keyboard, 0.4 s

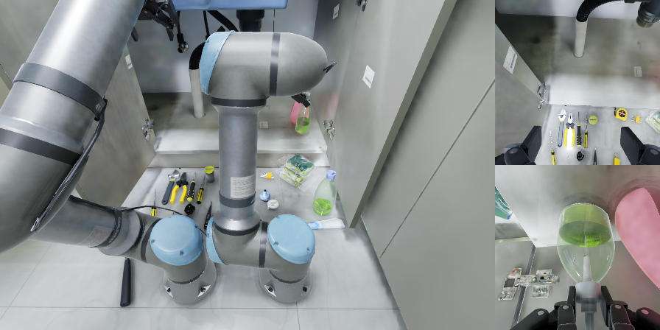R 235 475 947, 69 72 -9, 12 0 99, 29. L -247 171 713, -2 88 48, 100 1 2, 88. Camera 739, -1 65 76, 100 2 0

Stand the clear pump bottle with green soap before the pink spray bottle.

R> f8 w1 x25
